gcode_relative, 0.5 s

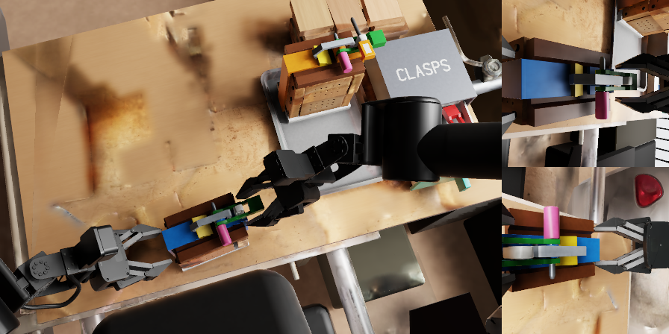R 305 -91 111, -7 78 -62, 100 9 0, 43. L 284 82 82, 8 -80 -59, -100 -10 0, 50. Camera 118 -40 932, 30 -8 -95, -27 -96 0

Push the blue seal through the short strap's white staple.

T1 G91 G1 X0.4 Y-1.1 Z0.7 A0.0 B0.0 C-0.1 S44.0
T2 G91 G1 X-0.2 Y-0.2 Z0.5 A0.0 B0.0 C0.0 S49.7
